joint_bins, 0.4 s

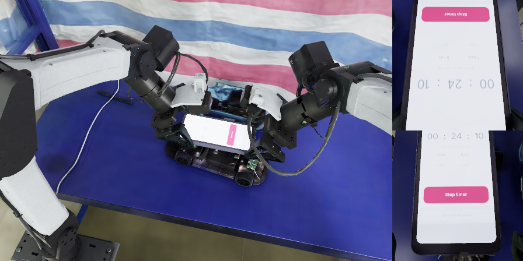R joints 30 97 77 -50 -33 -52, 279 -41 159, -3 62 -79, 100 -1 -4, 98. L joints -21 95 71 -52 36 64, 283 95 142, -3 -62 -78, -100 1 3, 78. Camera -121 9 698, 58 11 -81, 20 -98 1

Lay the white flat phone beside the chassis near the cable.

102 109 118 113 124 117 255 132 109 103 148 122 105 96
